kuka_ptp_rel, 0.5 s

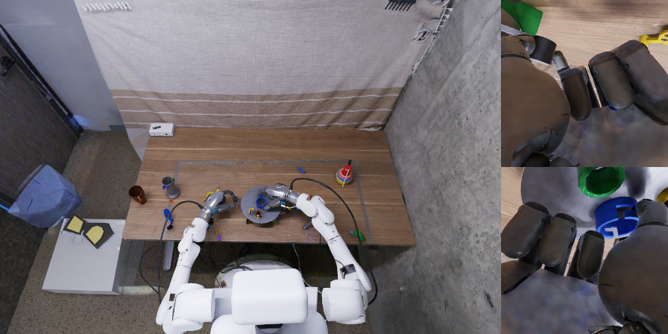R joints -46 -28 -20 -102 -34 16 40, 511 -7 99, -13 49 -86, -96 -27 0, 50, tips -54 -135 234, -55 -196 235, -22 -142 136, 2 -144 130, 17 -149 127. L joints 65 27 6 -97 29 -12 -6, 542 138 69, 19 -68 -71, 96 27 0, 22, tips -71 154 213, -70 187 215, -40 150 120, -16 154 117, 1 158 112. Camera -108 40 1402, 54 1 -84, -1 -100 -2

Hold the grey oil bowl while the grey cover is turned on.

R: PTP_REL {A1 -1.39, A2 0.57, A3 0.32, A4 -2.10, A5 -1.60, A6 -2.26, A7 -0.22}
R: GRIP(3.4)
L: GRIP(0.0)
L: SET_thumb({thumb_x 0.6, thumb_y 1.2, thumb_z -0.4})
L: SET_index({index_x -0.5, index_y 1.3, index_z 0.3})
